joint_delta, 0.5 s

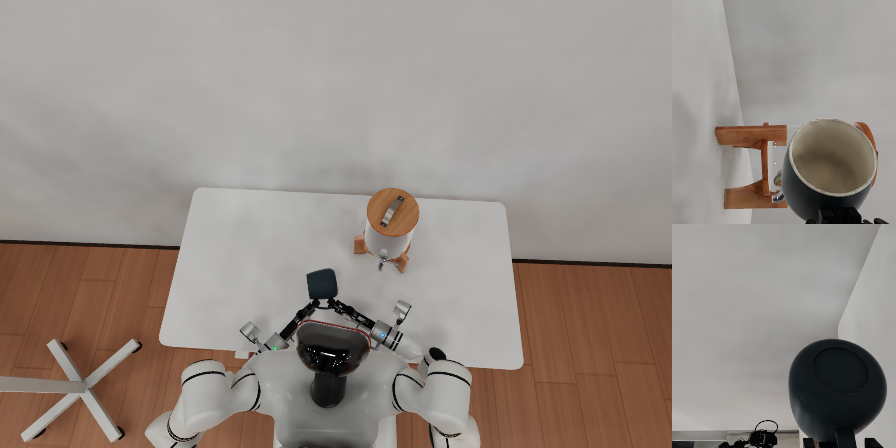R joints -25 121 -110 -75 120 67 -42, 241 -4 183, 50 86 0, 0 0 -100, 45. L joints 26 -103 144 79 0 49 -94, 244 49 178, 74 -67 -1, 0 -1 100, 15. Camera -20 -36 1354, 41 2 -91, 0 -100 -2

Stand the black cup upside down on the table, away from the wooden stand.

R521482460500541457485499 L500500499501499506501485
